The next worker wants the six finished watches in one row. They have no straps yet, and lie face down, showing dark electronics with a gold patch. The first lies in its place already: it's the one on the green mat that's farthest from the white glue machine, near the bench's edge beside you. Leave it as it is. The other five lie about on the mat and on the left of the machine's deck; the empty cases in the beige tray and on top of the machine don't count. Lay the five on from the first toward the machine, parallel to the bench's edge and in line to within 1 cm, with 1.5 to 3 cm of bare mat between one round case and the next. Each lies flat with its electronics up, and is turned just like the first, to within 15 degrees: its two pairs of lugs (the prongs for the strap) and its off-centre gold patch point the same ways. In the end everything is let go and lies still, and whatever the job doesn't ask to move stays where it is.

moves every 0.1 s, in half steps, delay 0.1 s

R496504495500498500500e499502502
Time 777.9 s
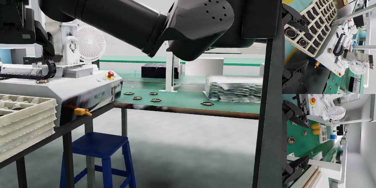C512 R531515566417525550552500586093e657490486 L425517404472558577594502533092e524500373

R479512484499490497500e493510508
R459526466501480494500e483520518
R443536450503472490500e477530526
R432550433501464487500e469536535
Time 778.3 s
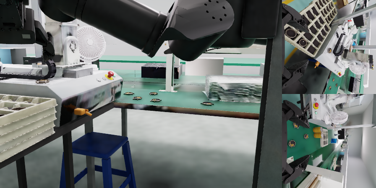C512 R524520559413529539540497592093e654493489 L425517404472558577594502533092e524500373

R426556423502458483500e461540542
R429564418504454480500e454544550
R435570414504450477500e447542555
R447576418504450472500e441540561
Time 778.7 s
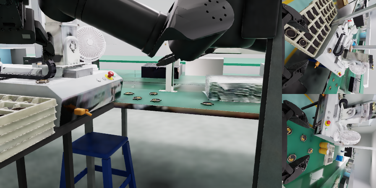C512 R511534541410543509506491599093e645501498 L425517404472558577594502533092e524500373

R460578428506452469500e438536566
R474574440507454467500e436530567
R487570457506458464500e435524569
R500562475507464463500e435518569
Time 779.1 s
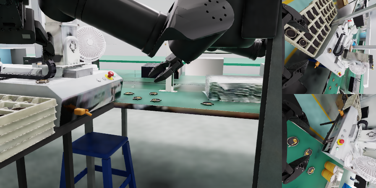C512 R507552528426565483471492595093e633507511 L425517404472558577594502533092e524500373

R509552491509470464500e438510566
R515542506510476465500e443504562
R519532520511482467500e448500558
R518520526509486471500e453496552
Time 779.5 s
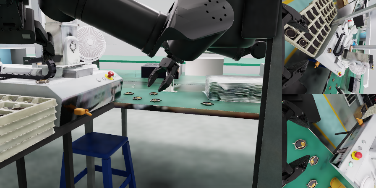C512 R511561529450583476453497588093e622509523 L425517404472558577594502533092e524500373

R517512528509492475500e460494544
R512506525508496482500e469492535
R510502519505496487500e478494527
R506500515504498493500e487496516
